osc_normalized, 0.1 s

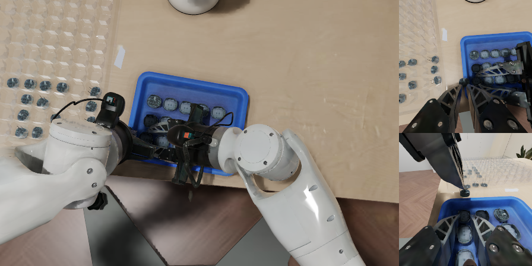R 435 99 16, 15 80 -57, 98 -18 0, 25. L 433 146 65, 32 -9 -94, -22 -98 2, 8. Camera 296 19 869, 18 -1 -98, 5 -100 2

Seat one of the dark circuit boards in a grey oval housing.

[0.000, 0.000, 0.000, 0.000, 0.000, 0.000, 0.50, -0.010, -0.020, -0.003, -0.003, 0.001, -0.006, 0.90]
